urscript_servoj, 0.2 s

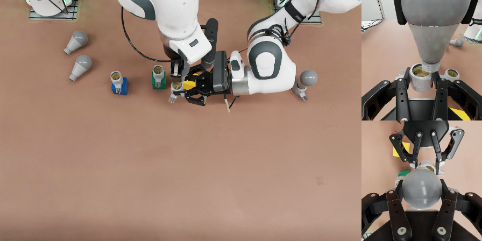R joints 37 29 18 -79 -8 108 -29, 444 21 270, -2 2 -100, 99 -11 -2, 59. L joints 12 37 -49 -120 -92 142 149, 456 16 173, -4 -96 -29, -100 5 0, 46. Camera 859 22 1042, -31 0 -95, 0 100 1
servoj([0.6477, 0.5071, 0.3159, -1.3786, -0.1432, 1.8822, -0.5002]) # right
rq_move(84) # right
servoj([0.2091, 0.6445, -0.8518, -2.0871, -1.6017, 2.4769, 2.5938]) # left
rq_move(123) # left

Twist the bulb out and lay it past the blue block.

servoj([0.6542, 0.5200, 0.3097, -1.3485, -0.1709, 1.8600, -0.4977]) # right
rq_move(201) # right
servoj([0.2106, 0.6394, -0.8543, -2.0898, -1.5997, 2.4771, 2.5908]) # left
rq_move(238) # left
